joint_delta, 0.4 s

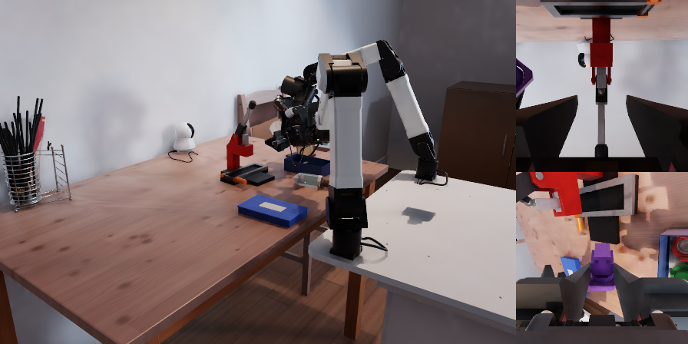R joints 13 117 97 -54 -37 28, 410 -96 134, 7 66 -75, -15 -73 -66, 27. L joints -52 104 53 31 -44 -15, 385 15 145, 96 -8 -28, 9 100 0, 47. Camera -343 1109 502, 55 -77 -33, -81 -58 1

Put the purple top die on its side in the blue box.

R502461478457553672473 L500500500500500500501
